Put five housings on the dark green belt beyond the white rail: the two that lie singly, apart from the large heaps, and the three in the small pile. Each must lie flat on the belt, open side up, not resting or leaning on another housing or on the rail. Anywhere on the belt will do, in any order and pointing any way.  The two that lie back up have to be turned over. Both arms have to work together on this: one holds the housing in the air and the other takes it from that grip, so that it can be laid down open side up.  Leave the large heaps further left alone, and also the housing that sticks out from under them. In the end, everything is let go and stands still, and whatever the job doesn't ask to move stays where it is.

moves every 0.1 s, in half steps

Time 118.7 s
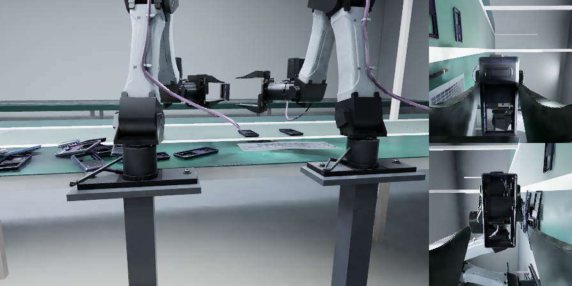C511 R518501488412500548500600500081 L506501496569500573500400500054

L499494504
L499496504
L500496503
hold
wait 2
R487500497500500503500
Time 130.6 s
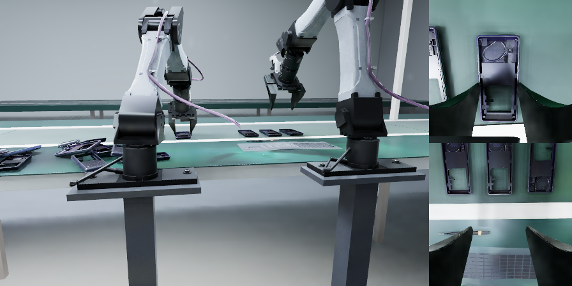C511 R561516513490579560599500516075 L470542522495580560599497512054

L474498518504492505490
L474498518504492505490
L474498518504492505490
L477498513504494505490
L484498508502496504490
L492498504
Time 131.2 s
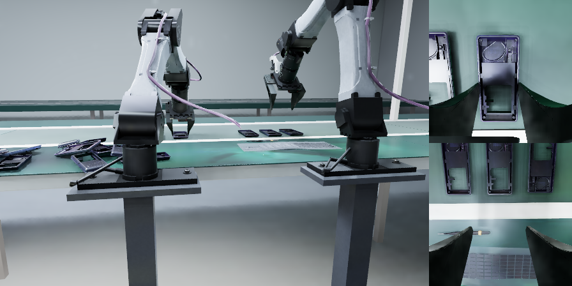C511 R561516513490579560599500516075 L466543524491579561599499516054

L498498503
hold
hold
hold
L502498501500500500523
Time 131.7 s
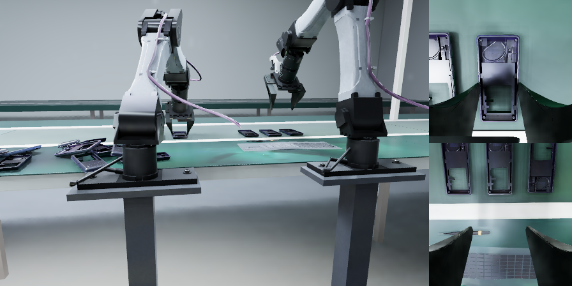C511 R561516513490579560599500516075 L466543524490579561599500516055

L502496501500500500523
L502484501500500500520
L503470500
L504440491
L505412484
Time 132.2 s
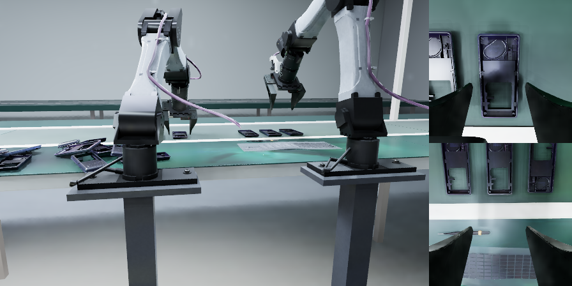C511 R561516513490579560599500516075 L466541522490581557599501516076

L511382453
L518348431513500500500
L521348413516500499500
L523380404511500498500
L526436414
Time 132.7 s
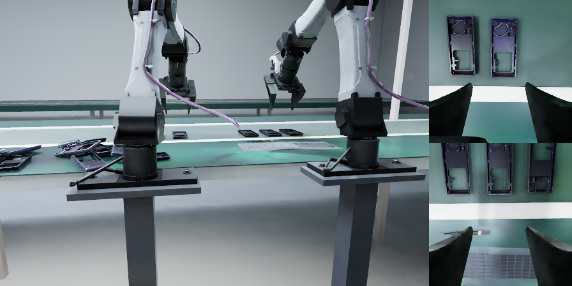C511 R561516513490579560599500516075 L466519510489578562598500517076

L526474427
L521490446
L516486457
L514480468
L513476473
